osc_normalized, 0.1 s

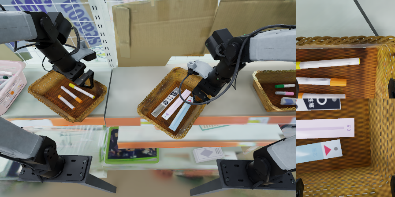R 272 -186 62, 17 16 -97, 77 -64 2, 98. L 295 277 99, 15 -10 -98, -53 -85 1, 98. Camera -88 1 533, 57 4 -82, 3 -100 -2

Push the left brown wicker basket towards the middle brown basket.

[0.064, 0.062, 0.002, 0.021, -0.029, 0.004, -1.00, 0.007, -0.001, -0.054, 0.000, 0.000, 0.000, -1.00]
